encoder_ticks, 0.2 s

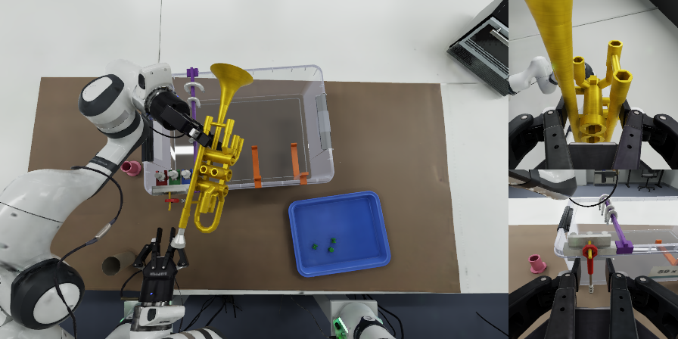R joints 43 29 40 -98 -94 99 119, 373 234 231, 94 3 -34, 3 -100 0, 32. L joints 12 50 -40 -63 -70 68 21, 573 86 410, -61 -75 26, 1 32 95, 57. Camera 460 4 891, 13 -1 -99, 1 -100 1
2539,2382,2502,938,975,3171,3397,32,2184,2622,1596,1337,1249,2821,2284,57

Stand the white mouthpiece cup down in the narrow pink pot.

2584,2317,2507,897,985,3048,3460,38,2184,2622,1596,1337,1249,2821,2284,16
